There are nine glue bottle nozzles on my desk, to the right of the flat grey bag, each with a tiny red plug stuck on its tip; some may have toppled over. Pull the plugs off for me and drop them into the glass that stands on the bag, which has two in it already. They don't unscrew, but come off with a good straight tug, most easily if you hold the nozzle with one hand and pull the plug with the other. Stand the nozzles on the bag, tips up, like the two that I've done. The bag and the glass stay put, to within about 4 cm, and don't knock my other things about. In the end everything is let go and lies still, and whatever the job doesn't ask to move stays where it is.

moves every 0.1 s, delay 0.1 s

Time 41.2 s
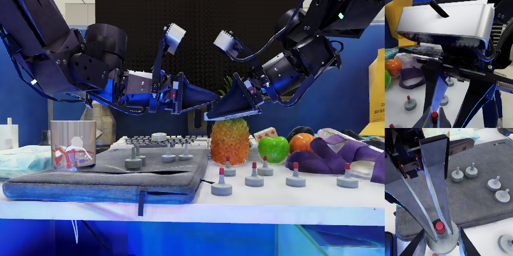C502 R507498363417550526530500595032 L510491362598508518518499402008

R500499498 L499500503
R499499498 L499500503
R499499498 L500501503
R500499498 L499501503
R500499498 L499500503
R499499497 L500500503
R499499497 L499501503
R499499498 L499501503
R500499498 L500500503
R500499498 L500501503
R499504498 L499496503
R499508498 L499492503
R500512498 L500487502
R500514497 L500480502
R501517497 L500476502503499499493
R502521497497501498490 L501473501504500498493
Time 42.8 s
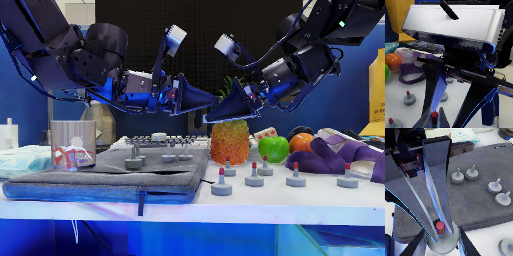C502 R506499363415546526528498596032 L509492363597512519520494402008

R503522497497502500490 L496471500506500497493
R504521497497502502490 L491468499507501496493
R498517499497503501490 L480472499506497499493
R490500503500503502490 L470491500499492505493
R482497505500507500490 L459500502497490507493
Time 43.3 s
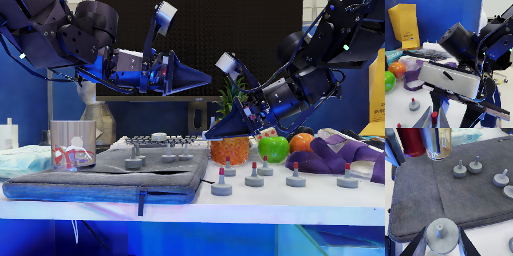C502 R505506362414544526530501596032 L504483362597510520521497402008

R476500505498511498490 L452502505497490508493
R470502508498514498490 L444506511497489508493
R467502510498515498490 L441507513497490508493
R463504512498515498490 L441509515497490508493
R460505513498515499490 L442509515497491507493
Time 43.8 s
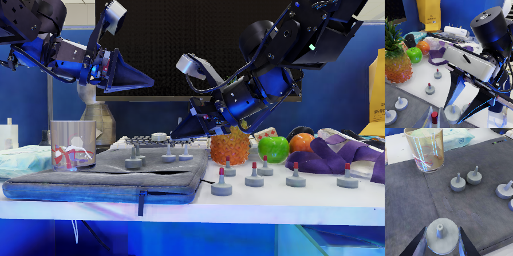C502 R491506365421547539544500590032 L479485366591523535537495407008

R461509513499515499490 L443508516498492507493
R463513512499516499490 L445508516498492507493
R470517511499516499490 L451512515497492507493
R477519511499516500490 L458516512496491507493
R486519509500513500490 L470519508497491507493
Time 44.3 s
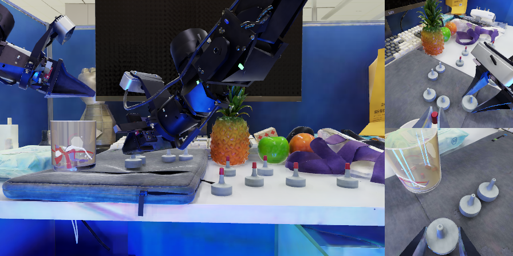C502 R471515369433551555563500577032 L451490375580535548553496415008

R493518507501510500490 L479519507497490508493
R498513506501506501490 L489513504498494505493
R500508505501503501490 L495507502499497503493
R501504504 L498504500
R502504502 L498503500
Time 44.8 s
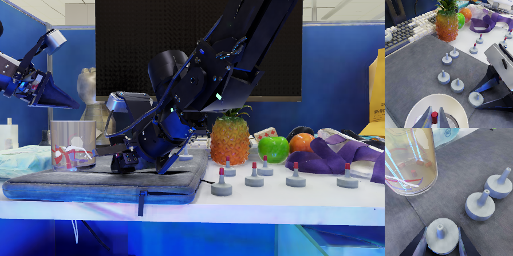C502 R468520370436549559568500573032 L446493377574541553559498419008

R503504501 L498503500
R503503501 L498503500
R503503501 L498503500
R503503501 L498503500
R503503501 L498503500
R503503501 L499502500
R503503500
R503503500
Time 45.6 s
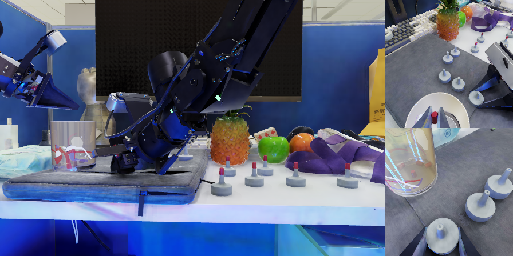C502 R468521370436549560568500573032 L446494377574541554559499420008

R503503500
R502503500
R503503500
R503503500499501499514 L500501499500500500515
R503503500499501499513 L500500500500500500515
R502502500500501499510 L499499500500500500511
R504503501
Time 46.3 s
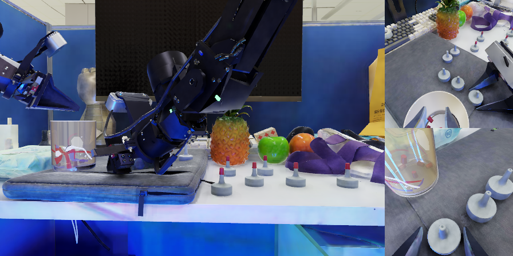C502 R468521370436549560568500573043 L446495377573542553559498420021

R510494497 L499492498
R516484494 L498484495
R529476492499502499500 L506478491
R536467492501503501500 L515475488
R548468492502504502500 L528483485502503498500
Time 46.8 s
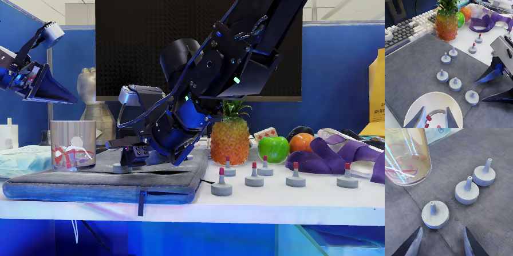C502 R479515367440552561572500570043 L448489374573542554559499419021

R555473491501505501500 L536490484501505495500
R560479494501505501500 L541495486502507494500
R560482495502505501500 L543495487504509493500
R561487495502505501500 L543496488505510492500
R560488495503505501500 L544496488505510491500
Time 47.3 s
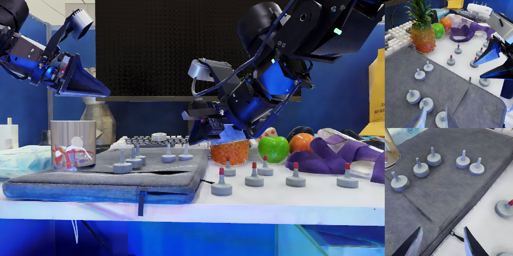C502 R509508363448553567579501561043 L467488366582535545549497413021

R560489496503504501505 L544499489504510491500
R560491497503504501505 L545499489504510491500
R560493497503504501500 L544499491504510491500
R560495497502504501500 L543498492504510491500
R559498498502503501500 L538497495505510491500
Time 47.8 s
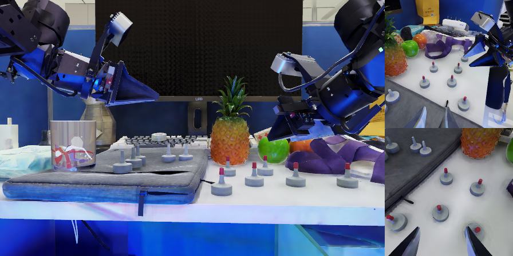C502 R542507361457552574586501550048 L488491361592522532534495406021

R558502498502503501500 L534495498505509491500
R550507500502503501500 L527493501505509491500
R543510503503503500500 L523493501505510491500
R526514506503503500500 L513493501504506494500
R513516509503504500500 L505494499502503497500
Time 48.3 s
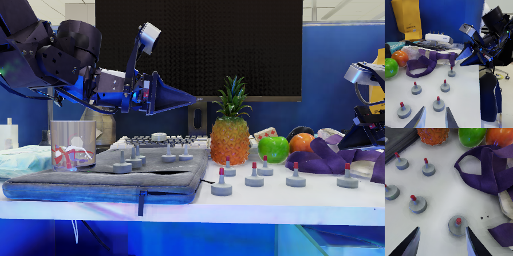C502 R567513361465552578591502541048 L500492361597510520521497402021

R503507507503502500500 L501493500
R500498504503501500500 L501495500
R498494503503499500500 L500496500
R498496501 L500496500
R498496501 L500496500
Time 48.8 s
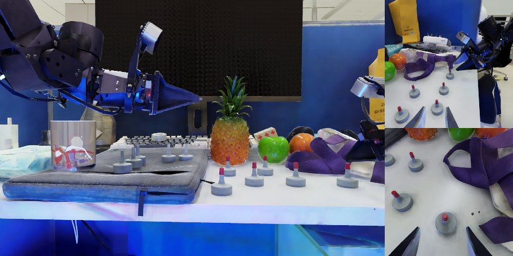C502 R568515363467551579592501538048 L501491360598509519520498402021

R498496501 L500496500
R497496501 L500496500
R497496501 L500497500
R497496501 L500497501
R497496501 L500498501
R498496501
R498497501
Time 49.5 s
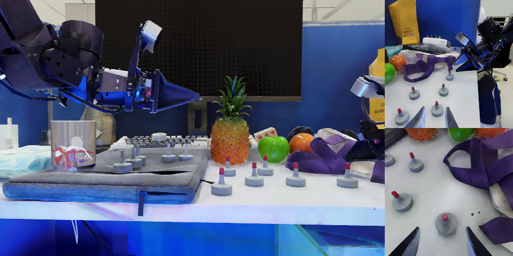C502 R568515363467551579592501538048 L501490360598508519519498402021

R498498500
R498498500
R498498500
R498498500
R498498500
R498498500
R499498500
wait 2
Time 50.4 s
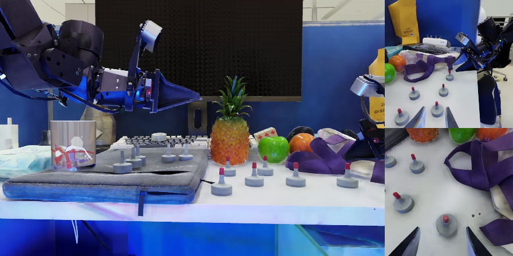C502 R568515363466550580592501539048 L501490361598508519519498402021

hold
R498511505
R497523510
R497529511
R498526512
R500518510
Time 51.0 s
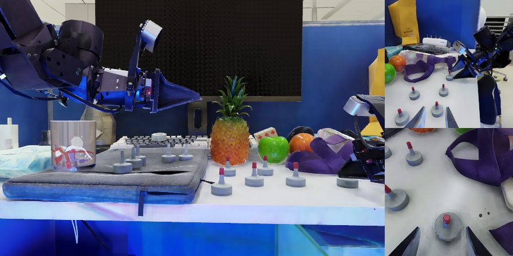C502 R566524365464550579591501541048 L501490361598508519519498402021

R501513507
R501506505
R502506501
R502506500498502500460
R502506500498502500460
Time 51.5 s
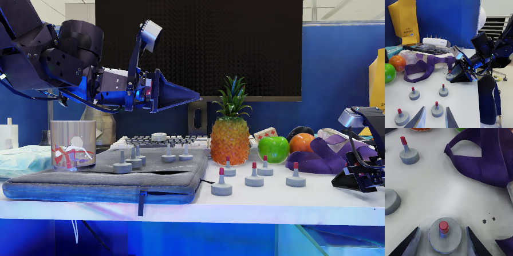C502 R565527368465548580591500541033 L501490361598508519519498402021

R502506499498502500467
R502506499498502500469
R502494497498502500469
R500482495498502500469
R489468494498496499490
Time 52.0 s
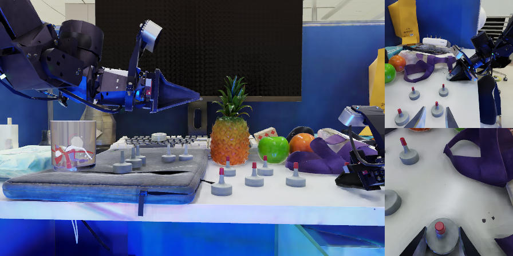C502 R565523367465548580592500540032 L501490361598508519519498402021

R479462492497490498490
R461463490496483498490
R448468489495479498490
R439477488495477499490
R437481489496477499490
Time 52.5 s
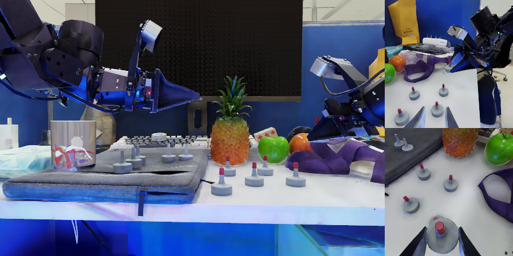C502 R548506365449551569580499560032 L501490361598508519519498402021

R436486490497477499490
R435488492498476500490
R442494493498476500490
R448496493499477501490
R459497494500477502490
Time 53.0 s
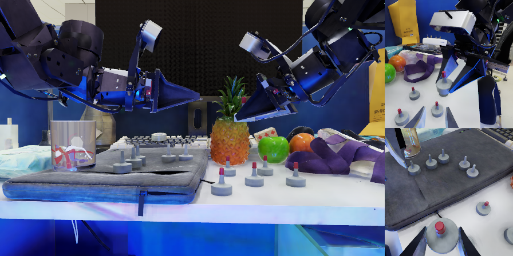C502 R515498363425551541548501588032 L501490361598508519519498402021

R467499494500477502490
R483500495500485501490
R494502496499494501490
R499501498
hold
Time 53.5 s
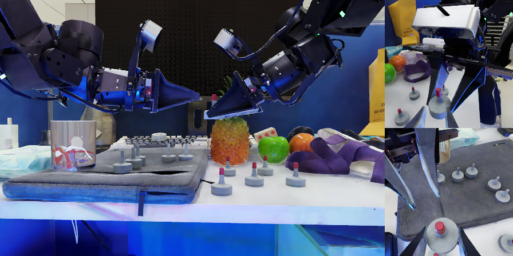C502 R507498362417549526530501595032 L501490361598508519519498402021

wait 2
L508500501
L516501502
L519502503
L518503504
L512502505
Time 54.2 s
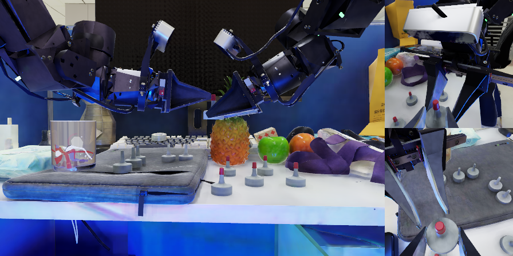C502 R507498362417549525530501595032 L506490361598508518518499402021

L509503504
L505503502
L502503501
L501503501499499500478
L501503501499499500478
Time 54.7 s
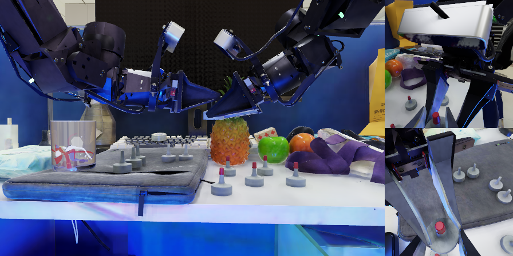C502 R507498362417549525530502595032 L509490362598508518518499402009

L501502502500498500491
L500502502500498501492
R500504499 L500497502500498501492
R500509499 L500493502
R500513500 L500489502
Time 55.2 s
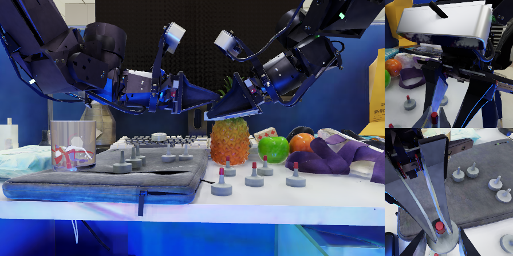C502 R507498362417549525530501595032 L510491362598508518519497402008

R500516500 L500483502
R501518499 L501478501
R502521499499501497490 L501474501504500498492
R503522499499502499490 L497472499505501497492
R504523498499502502490 L492469498507501496492
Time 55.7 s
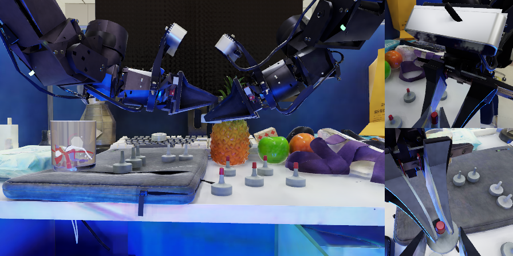C502 R505499363413542525527498596032 L509491362597514520521492403008

R499522498497504499490 L481470497506498499492
R491509500498505499490 L471485498502494504492
R482497503501510498490 L460503500497491507492
R477499501500514497490 L453506503496490508492
R470498501500517497490 L445506510497490508492
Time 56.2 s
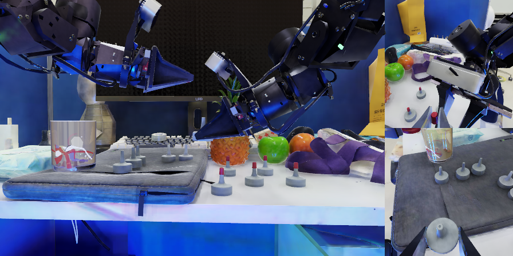C502 R499506360417546530535502593032 L494483362595516528529496404008

R467499502500519498490 L442508512497491508492
R463501502500520498490 L441511513496492508492
R462503503501520499490 L443511513496492508492
R462509503501520499490 L445510515497492507492
R464512504500520499490 L446510515497493507492
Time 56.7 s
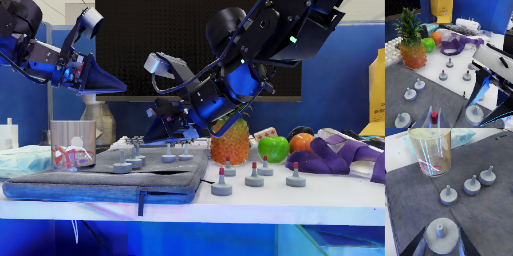C502 R481508358428550548555501583032 L467486370587528542544496410008

R471515505501520500490 L453513513497493507492
R477518506502521500490 L460518510496492507492
R488519506502517500490 L472520507496492507492
R494517506502513501490 L480520506496491507492
R499511508502508501490 L490514503497495505492
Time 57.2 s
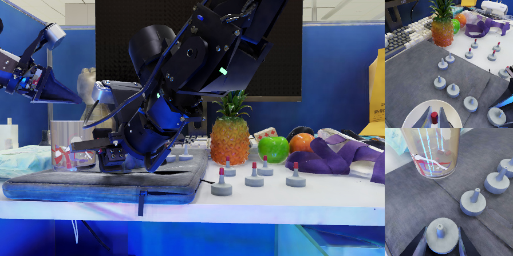C502 R467520356442552563574500567032 L446492377575539553558498419008

R502507508502506501490 L496508500498498502492
R503505505502504500490 L499504499
R505504504501503499490 L500503499
R506504503500503499490 L500503499
R505504502500503499490 L500503499
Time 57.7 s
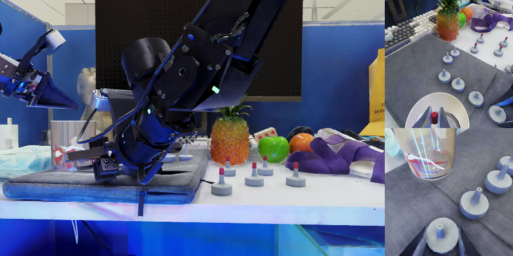C502 R466521358443549566576501565032 L446494377574541554559498420008

R505504502500503499490 L500503499
R506504502500503499490 L500503499
R506504503500503498490 L500503499
R505504502500503498490 L500502499
R505504502500503498490
R506504503500503498490
R506504503501503498490
R506504503501503498490
R506503503500503499490
R506503503500503499514 L500501500500500500514
R506504502501503498513 L500501500500500500514
R505504502500503498510 L499500500500500500511
R507504502500503498500
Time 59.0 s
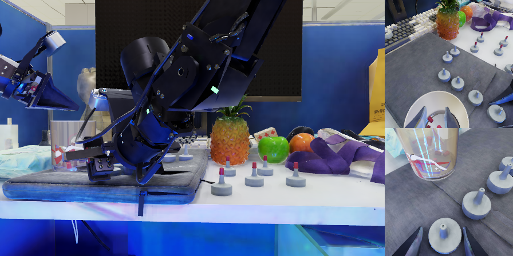C502 R466520358442549565575501566043 L446494377574541553560498420021

R512495499500503498500 L499492496
R517485496500503498500 L499484493
R529477495501504498500 L510478488
R537469497502504500500 L522478485
R550471501502504500500 L537485483502504497500
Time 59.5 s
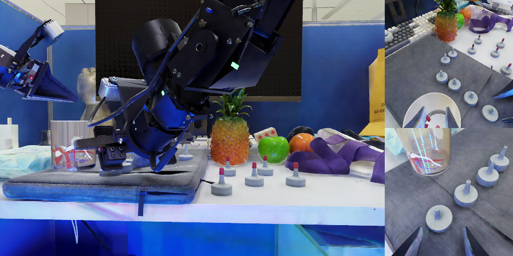C502 R475514354444551566577501564043 L449489372574542553559498419021

R559477503501504500500 L544492483503508494500
R564484505501504499500 L546496485504510492500
R564488506502503499500 L548496486505511491500
R563492507502502499505 L550496487505512491500
R563495508502502499505 L550500487504512491500
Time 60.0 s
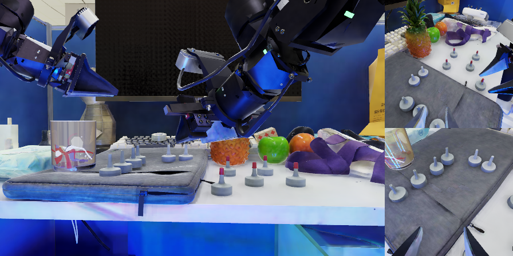C502 R505507356447551568579501561045 L471489365585532542546497411021

R562497509502502500500 L550500489504511490500
R562499509502502500500 L550499490505511490500
R561501510502502499500 L545498493505511490500
R560503511 L540497496505511490500
R552510511501502499500 L532495500505510490500
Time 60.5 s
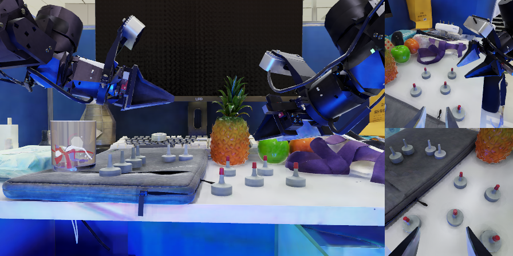C502 R535507360449550571582501558048 L494492360595518527528496404021

R543516510 L526493501506510490500
R526520510501501499500 L515493500504507493500
R513520511502501499500 L506493499502504497500
R505510508503502499500 L501493500
R502500505 L500496500
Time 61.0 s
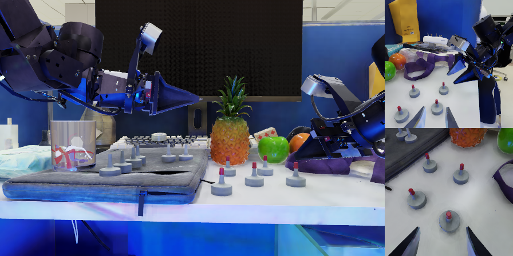C502 R547516364451551571583502556048 L501491361598509519520498402021

R502497504 L500497500
R503499502 L500497500
R503500502 L500497500
R503500502 L500497500
R503500501 L500497500
R502500501 L500497500
R502500501 L500497500
R503500502 L500498500
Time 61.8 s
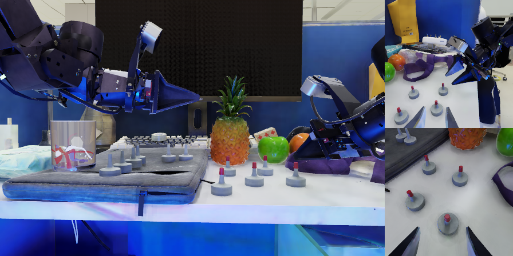C502 R547515365451549572583502556048 L501491360598509519519498402021

R503500502
R503500501
R503500502
R501512507
R498523512
R498528512
R499524513
R501517511
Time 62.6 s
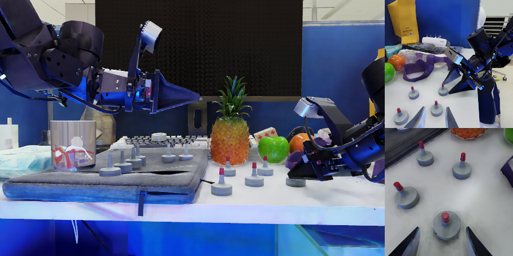C502 R545526368450550571583502556048 L501491360598509519519498402021

R502511508
R503507504
R503506501
R504507499498502499460
R504507499498502499460
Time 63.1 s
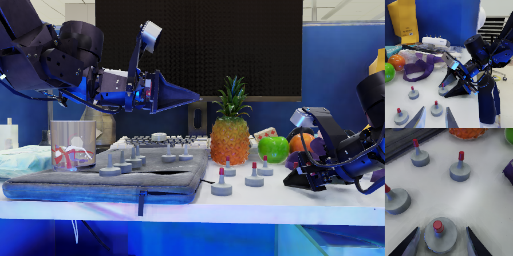C502 R545527371450547573583500556033 L501490360598509519519498402021

R502507498497502499467
R502507498497502499469
R503496496497502499469
R503484495498502499469
R497468493498495498490
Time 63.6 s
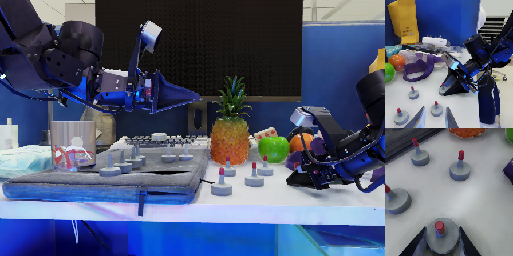C502 R544525370450549572583501556032 L501490360598509519519498402021

R490459492499489498490
R472457488499483498490
R460461486498480497490
R449469485498478498490
R446476485498479498490
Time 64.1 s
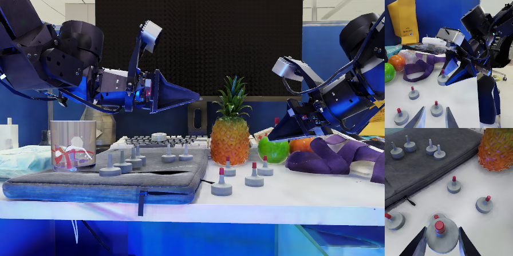C502 R532505367436550558567501574032 L501490360598509519519498402021

R450485487499479499490
R454489490500479500490
R465496492500479500490
R472497493501479501490
R485500495500487500490
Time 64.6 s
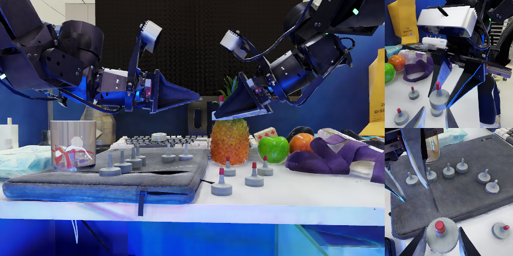C502 R508497363418549528533501594032 L501490360598509519519498402021

R495501496500495500490
hold
hold
hold
L508500502
L515500503
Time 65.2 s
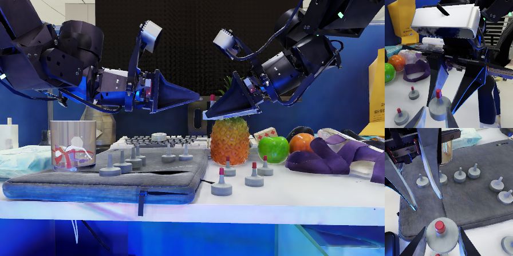C502 R506498362416549524529502596032 L501490361598508519519498402021

L518503504
L517508504
L513508504
L510508503
L505507502
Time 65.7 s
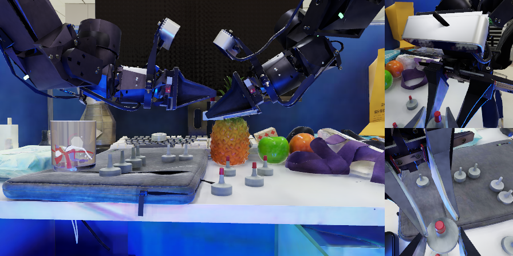C502 R506498362416549524529501596032 L508489362598507518518499402021

L502507502
L501506502499499500478
L501506502499499500478
L501506503499498501491
L501506503499498501493
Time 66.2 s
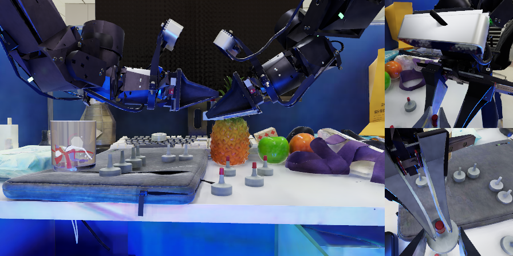C502 R506498362417549525529501596032 L509489362598507517517499402008

R500505500 L501502503499498501493
R500509500 L501497502499498501493
R500513500 L500492503
R500516500 L500487503
R501520499 L501483502
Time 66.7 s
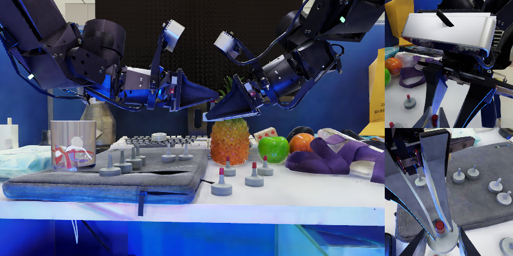C502 R506498362415546525528499596032 L509490362598510519519496402008

R502523499497502497490 L501480501
R503523499497502499490 L496477500504500498493
R504524499497503502490 L491475499505501497493
R500523503496505500490 L481477498505498500493
R492507511499505500490 L472494499500493505493
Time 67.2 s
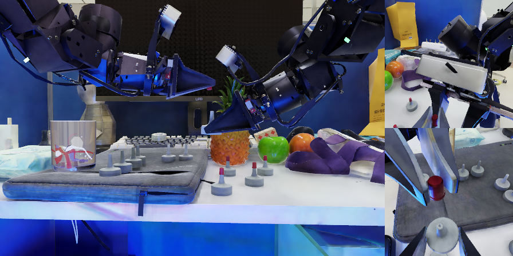C502 R506506361414545525529502596032 L505481362598508520520498402008

R484499518501508499490 L461507501496491508493
R479502519499511498490 L454509505495490508493
R475505524498514497490 L446511510496490508493
R472506529498515498490 L443512512496490508493
R469511531499516498490 L442514514495491508493
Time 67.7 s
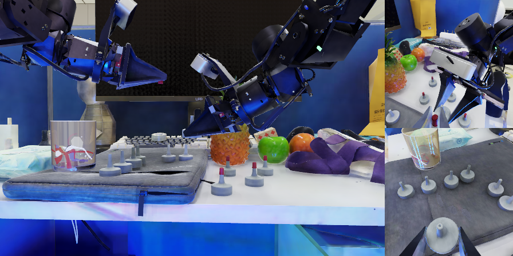C502 R495506370420547537542501591032 L482483365591520535537497407008

R469516531499516498490 L443515514495492508493
R474521527499516498490 L445515515496493508493
R481524523499515499490 L447515515496493507493
R489525517500513499490 L454517514496493507493
R494523513500512500490 L460521511495492507493
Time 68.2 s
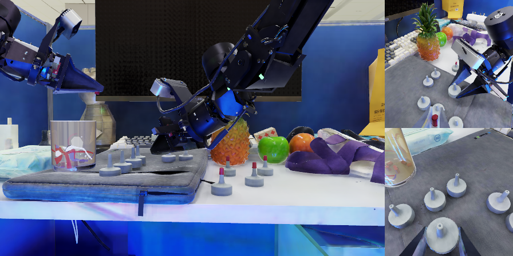C502 R482517379430551551559501580032 L454487374582532548551497414008

R498516510501508500490 L472523508495492507493
R500511508501505500490 L480524506496491507493
R501505506501503500490 L491518503497495505493
R502505503 L497511501498498503493
R502505503 L499506500
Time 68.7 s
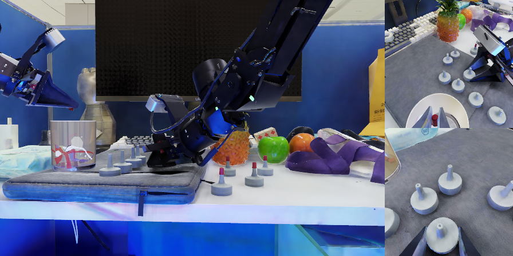C502 R482520381433550555564500577032 L446493377574540554560499420008

R502505503 L499506499
R502505502 L500506499
R502505503 L500506499
R502505503 L500506499
R502505502 L500506499
R502505502 L500505500
R502505502 L500504500
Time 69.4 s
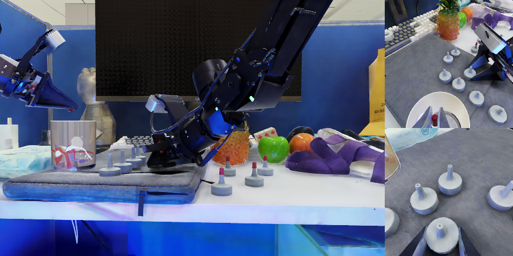C502 R482521381433550555564500577032 L446494377573541554560499420008

R502505502
R502505502
R502504502
R502504501
R502504501
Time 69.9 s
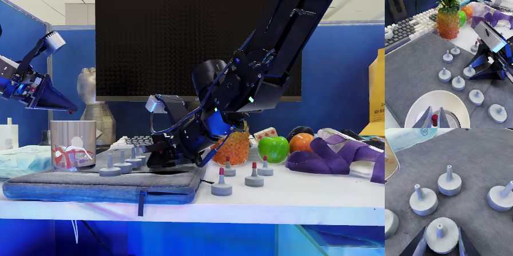C502 R481521381433549556564500577032 L446495377573542554560498420008

R502504501
R503504501
R503503501500501499514 L500500500500500500515
R502503501499501500513 L500500500500500500515
R502504501499501499510 L500499500500500500511
R502504499
R507494496 L500490495
